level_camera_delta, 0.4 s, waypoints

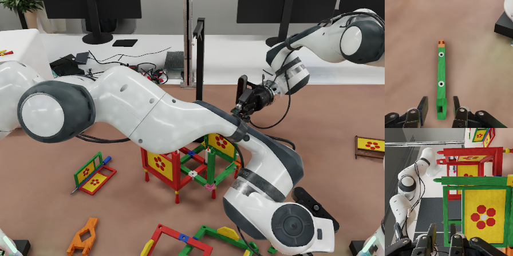R 147 619 926, -67 -2 -74, -1 100 -1, 21. L 248 739 531, 25 81 53, 63 28 -72, 36. Camera 817, 0 59 81, 100 -1 0

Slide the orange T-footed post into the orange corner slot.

R500500500500500500499 L505532523500500500501
